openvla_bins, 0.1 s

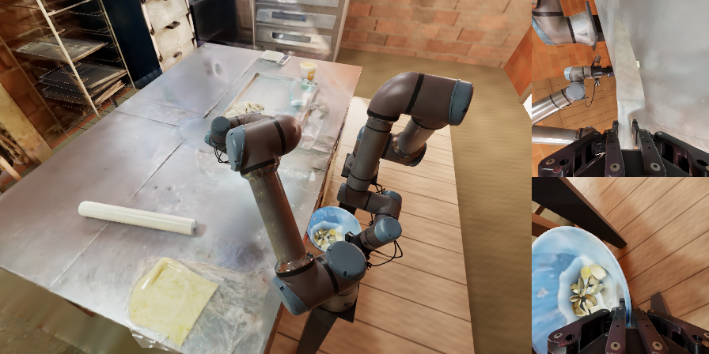R 351 311 1159, -17 47 87, 54 78 -31, 6. L 29 -38 1223, 89 46 4, -22 34 91, 25. Camera 949, 0 -68 -73

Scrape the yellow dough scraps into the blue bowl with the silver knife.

128 128 128 128 128 128 0 136 130 127 128 128 128 0
